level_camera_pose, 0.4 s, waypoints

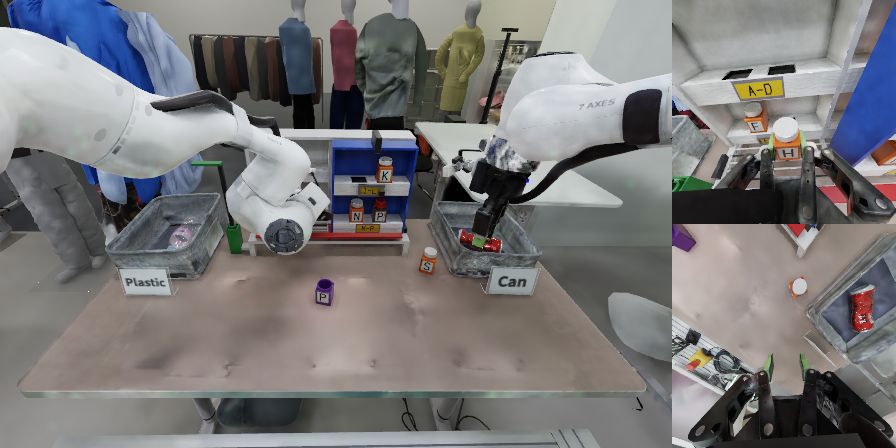R 329 367 511, 0 100 0, 69 0 73, 47. L -90 423 736, -3 34 94, 100 0 3, 39. Camera 561, 1 55 83, 100 -2 0
R582592378500600500569500573047 L478606434497534594600500503039

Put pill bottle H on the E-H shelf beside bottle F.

R582592378500600501568499573046 L478606438498534594600500503000
